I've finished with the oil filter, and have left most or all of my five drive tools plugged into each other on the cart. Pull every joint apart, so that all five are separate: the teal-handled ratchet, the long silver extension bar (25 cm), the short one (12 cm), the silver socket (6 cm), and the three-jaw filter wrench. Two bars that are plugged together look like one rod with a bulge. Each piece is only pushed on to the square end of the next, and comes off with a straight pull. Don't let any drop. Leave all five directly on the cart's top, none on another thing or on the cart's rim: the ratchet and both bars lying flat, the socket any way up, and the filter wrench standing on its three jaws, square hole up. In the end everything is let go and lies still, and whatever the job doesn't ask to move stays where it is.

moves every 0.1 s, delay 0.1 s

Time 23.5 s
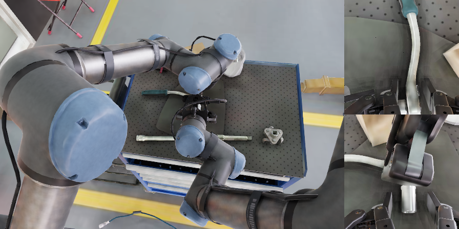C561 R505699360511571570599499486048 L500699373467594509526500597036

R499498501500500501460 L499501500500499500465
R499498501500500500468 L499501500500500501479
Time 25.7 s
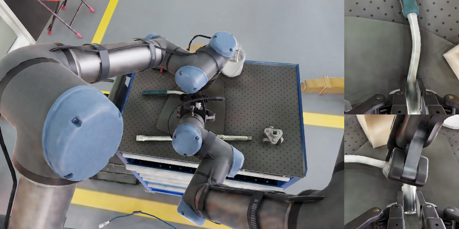C561 R505697360513571569599496486018 L500699373470595508525500597016

R498496492 L500496501
R498497488 L500497501
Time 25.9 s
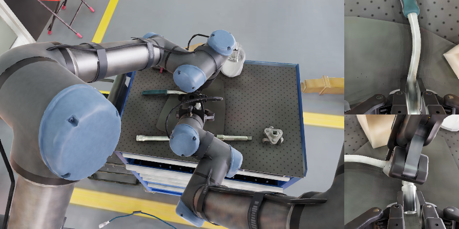C561 R505695359515570570599494486018 L500698373472596507525500597016

R498499482 L500497501
R498500480 L500497501
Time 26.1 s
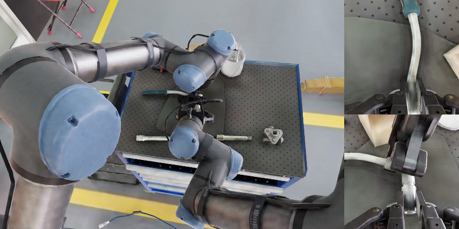C561 R504695357515570570599494486018 L500698373472596507525501597016

R498502482500500501490 L500498501
R498504485500500502490 L500500501501500502490
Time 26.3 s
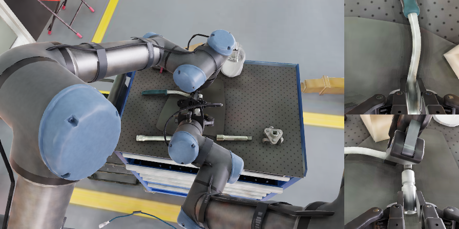C561 R504695354515570570599494486018 L500698373472596507525501597016

R499507492500500504490 L500502501502500503490
R499508495500500505490 L500503501502500505490
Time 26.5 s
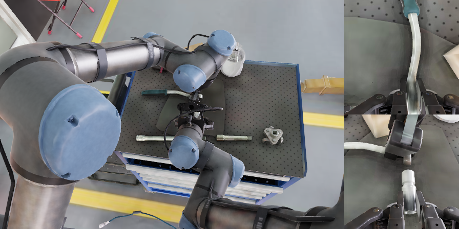C561 R503696351513570570599496485018 L500698373471595507525500597016

R500507498500500504490 L501502500501500504490
R502507499 L501501501
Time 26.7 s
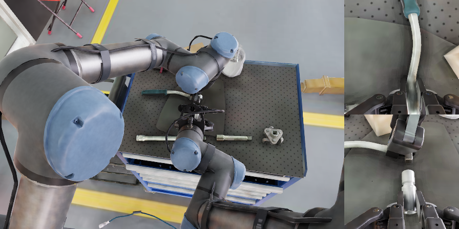C561 R503697350511571570599499486018 L499699373468595508525500597016

R502504500
R502503500
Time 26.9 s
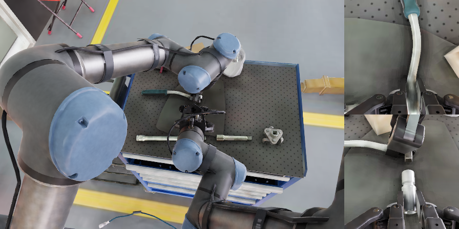C561 R503698350510571570599500485018 L500699373467594508525501597016

R502501500
R501501499
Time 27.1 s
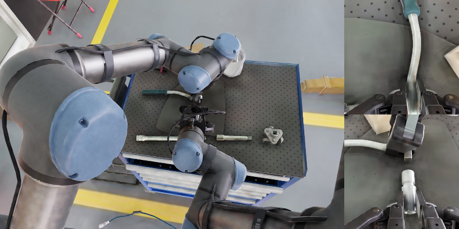C561 R503698350511571570599500485018 L500699373467594508525501597016

R501501499
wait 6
R500500500500500500530 L500500500500500500533
R500500500500500500530 L500500500500500500533
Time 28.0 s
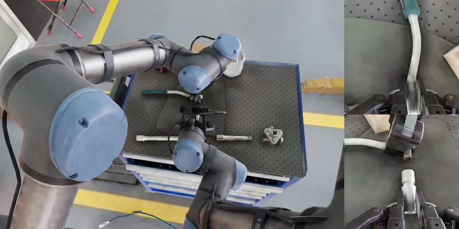C561 R503698350511571570599500485018 L500699374467594508525500597016

R500500500500500500530 L500500500500500500533
R500500500500500500521 L499500499500500500523
